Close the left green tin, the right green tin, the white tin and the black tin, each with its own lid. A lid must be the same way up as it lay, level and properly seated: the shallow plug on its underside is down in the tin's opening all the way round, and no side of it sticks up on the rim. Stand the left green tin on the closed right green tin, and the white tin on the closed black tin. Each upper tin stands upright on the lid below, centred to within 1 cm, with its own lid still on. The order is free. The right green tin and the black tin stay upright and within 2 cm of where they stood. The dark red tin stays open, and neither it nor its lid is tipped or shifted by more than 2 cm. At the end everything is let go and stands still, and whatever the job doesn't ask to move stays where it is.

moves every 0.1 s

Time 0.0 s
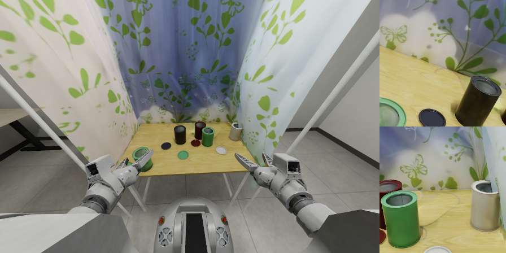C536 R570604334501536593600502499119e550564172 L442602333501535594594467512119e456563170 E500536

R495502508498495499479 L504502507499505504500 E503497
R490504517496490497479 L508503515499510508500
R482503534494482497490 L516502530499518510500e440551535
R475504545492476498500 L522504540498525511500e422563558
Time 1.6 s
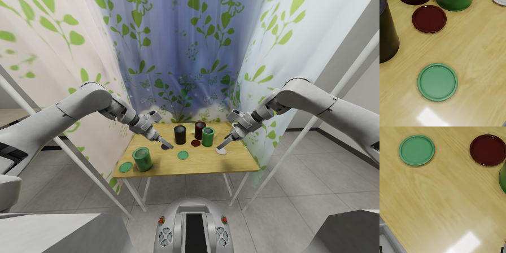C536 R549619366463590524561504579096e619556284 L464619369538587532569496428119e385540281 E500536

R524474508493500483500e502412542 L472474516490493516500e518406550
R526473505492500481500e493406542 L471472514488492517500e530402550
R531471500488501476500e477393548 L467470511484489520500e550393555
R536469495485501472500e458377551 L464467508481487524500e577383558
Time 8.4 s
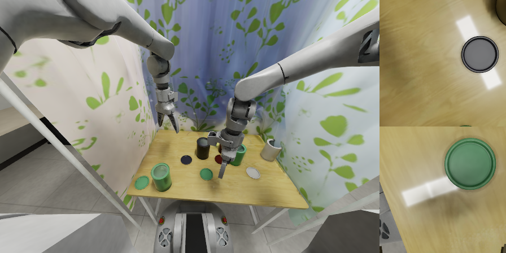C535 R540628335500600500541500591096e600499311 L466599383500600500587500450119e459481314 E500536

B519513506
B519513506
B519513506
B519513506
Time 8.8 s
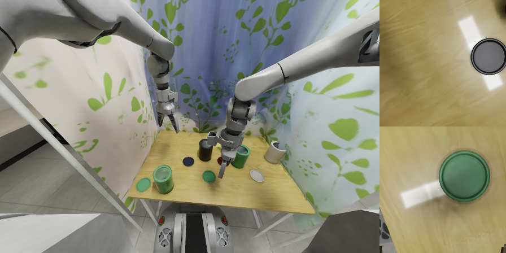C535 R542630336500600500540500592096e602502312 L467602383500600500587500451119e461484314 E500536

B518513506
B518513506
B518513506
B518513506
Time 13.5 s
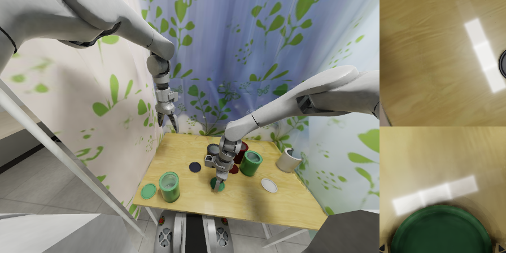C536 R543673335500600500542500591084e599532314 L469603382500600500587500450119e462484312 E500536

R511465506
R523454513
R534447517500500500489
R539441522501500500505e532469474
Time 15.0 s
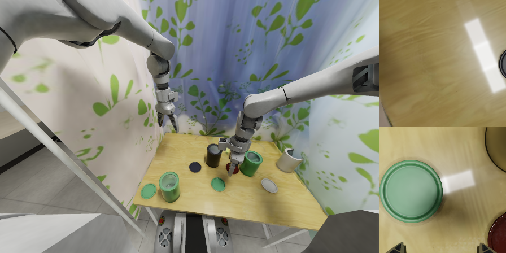C536 R559648341500600499540501591058e611517305 L469603382500600500587500450119e462484312 E500536

hold
R494508498501500500540
R488517495501500500540
R474534489500500500523
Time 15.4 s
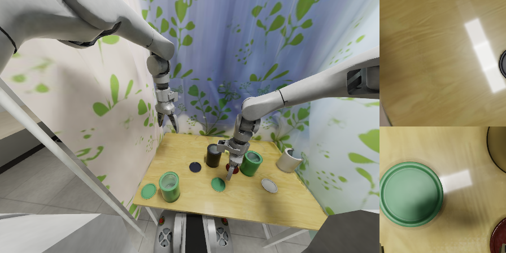C536 R557652340501600501541499591095e609520306 L469603382500600500587500450119e462484312 E500536

R466545487
R468547485
R473544485499500501500e484539508
R483534490e491532502
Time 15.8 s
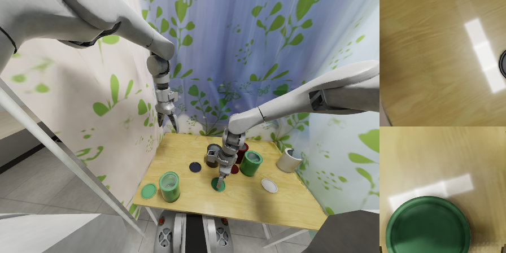C536 R546668337501600501541499591096e602532312 L469603382500600500587500450119e462484312 E500536

R493527491
R496517498
R496511500
R497506500
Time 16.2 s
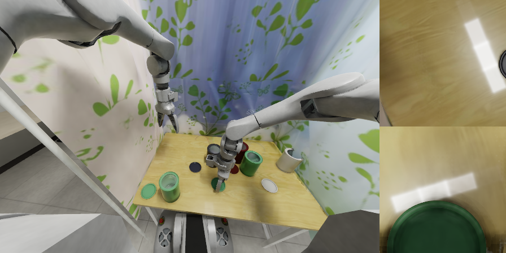C536 R546674336501600500541499591096e600537312 L469603382500600500587500450119e462484312 E500536

R497503499
R497501499
R497501500
R498501500
R498501500
R498501500
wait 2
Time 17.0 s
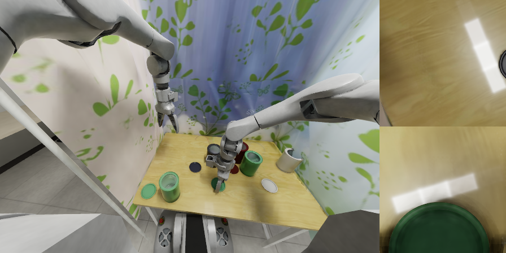C536 R545674335501600500541500591096e600537312 L469603382500600500587500450119e462484312 E500536

hold
hold
R499501500
R498501500
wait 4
R500500499
R499501499
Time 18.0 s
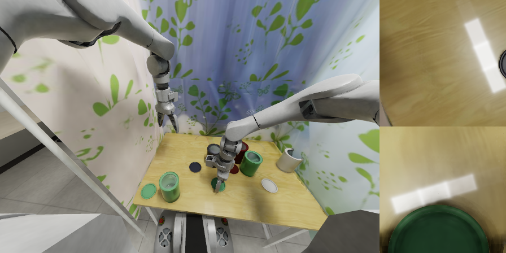C536 R545675336501600500541499591096e600538312 L469603382500600500587500450119e462484312 E500536

hold
hold
hold
hold
R500500500500501501500
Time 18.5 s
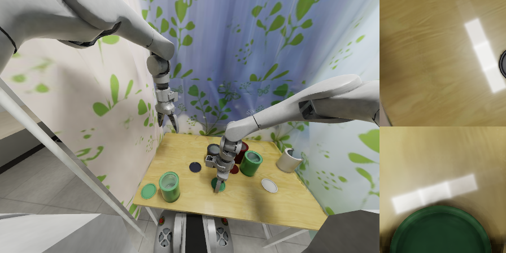C536 R544675335500600500541500591096e600538312 L469603382500600500587500450119e462484312 E500536

R500500500
hold
hold
hold
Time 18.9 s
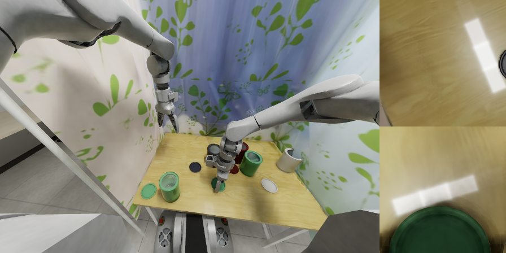C536 R544675335500600500542500591096e600538312 L469603382500600500587500450119e462484312 E500536

hold
hold
R501501500
hold
hold
R500502499
R500502499
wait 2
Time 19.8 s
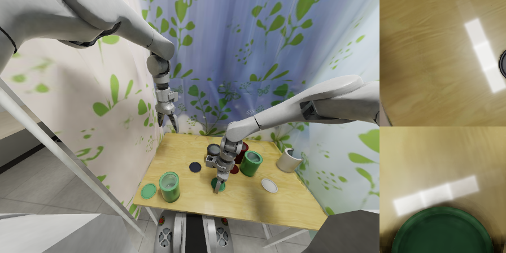C536 R544675335500600500542500591096e601538312 L469603382500600500587500450119e462484312 E500536

R501501501
R501502501
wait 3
R500501500
R500501500
R500501500
R500501500
R500501499
R500501499
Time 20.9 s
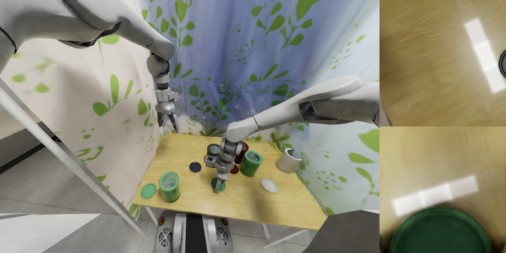C536 R544676335500600500542500591096e600539312 L469603382500600500587500450119e462484312 E500536

R500501500
R500500500
hold
R500499500
R500498500
R500497500
R500497500
R500497501
R501497502
R501497501
R501498501
R501498501
R501498501
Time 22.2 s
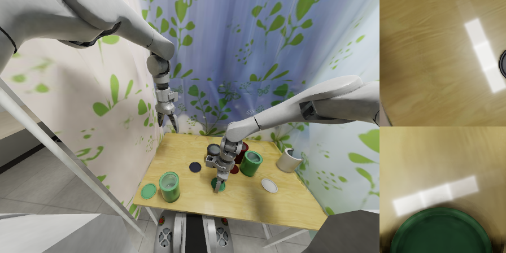C536 R544675335500600500542500591097e601538312 L469603382500600500587500450119e462484312 E500536

hold
hold
hold
hold
R499500500500500500463
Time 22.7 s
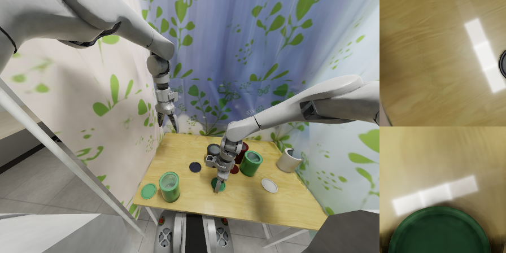C536 R545675335500600500542500591090e601538312 L469603382500600500587500450119e462484312 E500536

R499500500500500500463
R499500500500500500476
R500500500500500500476
R500495500500500500476
R500490501
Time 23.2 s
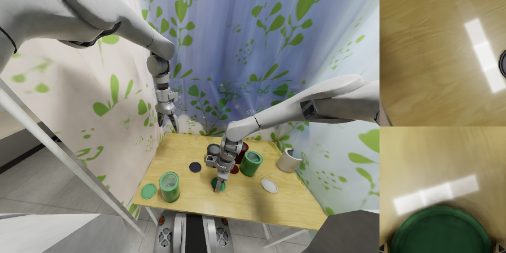C536 R545675335500600500542500591084e601538312 L469603382500600500587500450119e462484312 E500536

R504478504
R509467507
R520455513
R531448518
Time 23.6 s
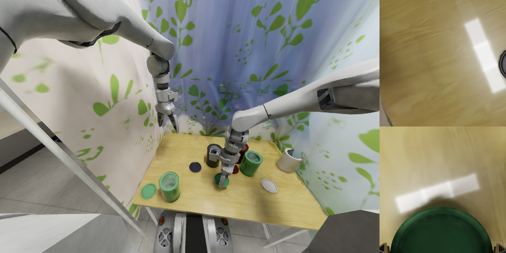C536 R548663336499600499542501591084e605530310 L469603382500600500587500450119e462484312 E500536

R539444522e529470477
R540442522e528471474
R535448520
R531454518
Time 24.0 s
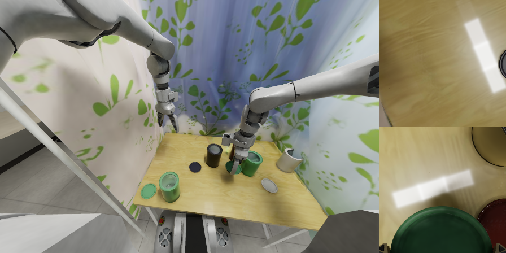C536 R564641343500600499542501591084e615518300 L469603382500600500587500450119e462484312 E500536

R527467515
R524478514
R532490517
R541496523
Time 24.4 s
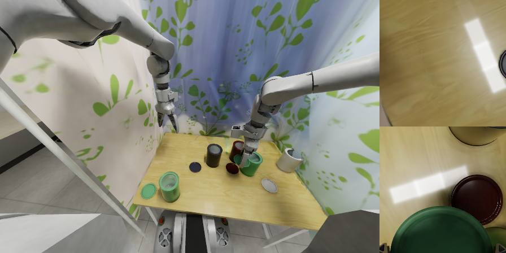C536 R577634348500600499541501591084e620513295 L469603382500600500587500450119e462484312 E500536

R548498526
R551498527
R543502523
R534507519
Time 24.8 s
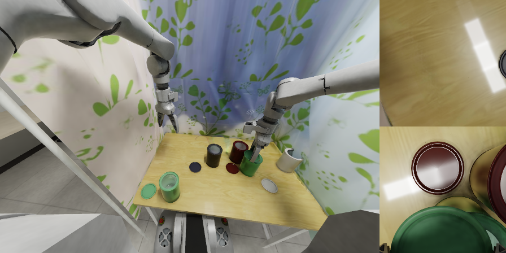C536 R595634358500600500542500591084e622513290 L469603382500600500587500450119e462484312 E500536

R521512511
R512516504
R505514499
R503511499e501509500
